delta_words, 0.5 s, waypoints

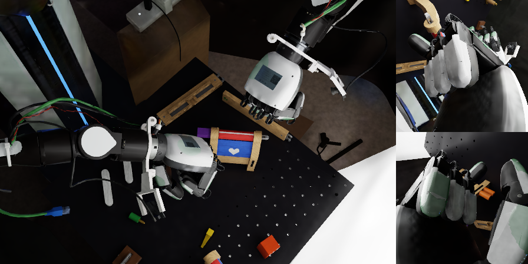R -18 816 234, 6 100 -3, -98 5 -20, 20, tips 38 95 69, 39 49 73, 23 75 4, 40 72 -8, 55 70 -19. L 162 754 395, 4 98 17, -66 16 -73, 22, tips 18 -96 81, 18 -48 81, 14 -73 18, 31 -73 7, 48 -74 -3. Camera 913, 0 91 41, 100 0 0

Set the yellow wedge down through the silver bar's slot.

R right 39 down 33 near 52 tipnear 4 cw 33 tipleft 4 open 7t500500500i500500500m500500500 L right 36 down 47 away 26 tipaway 3 cw 25 tipright 13 open 5t500500500i500500500
